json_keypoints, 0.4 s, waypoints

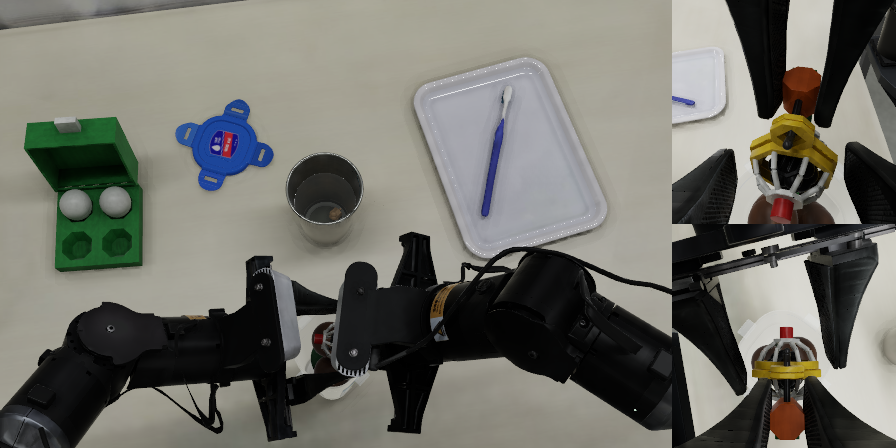R 197 -23 242, 11 49 -86, 97 -22 0, 16. L 202 4 207, 3 -84 -53, -100 -3 -2, 58. Camera 90 17 914, 31 -4 -95, -13 -99 0
{"right": {"points": [183.0, -81.9, 345.5, 178.8, -18.9, 241.8, 214.4, -27.1, 241.8]}, "left": {"points": [198.2, 104.8, 271.6, 163.5, 2.5, 206.6, 241.1, 4.6, 208.2]}}

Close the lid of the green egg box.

{"right": {"points": [182.6, -83.4, 344.1, 181.1, -21.5, 240.1, 211.7, -28.6, 240.2]}, "left": {"points": [202.2, 149.7, 301.9, 171.0, 47.7, 234.5, 248.9, 53.0, 235.5]}}
